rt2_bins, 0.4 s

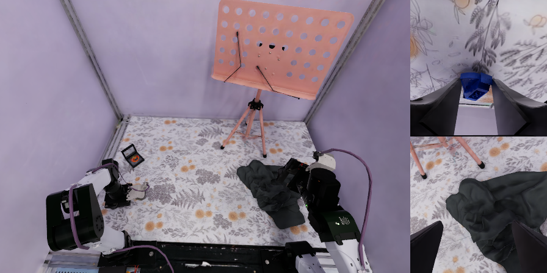R 252 -293 252, 91 -10 -41, -22 -94 -25, 84. L 198 420 21, -2 1 -100, -98 -20 1, 36. Camera -105 18 875, 64 2 -77, 4 -100 1

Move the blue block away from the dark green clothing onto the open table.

0 128 128 128 128 128 128 0 128 128 128 129 128 127 255
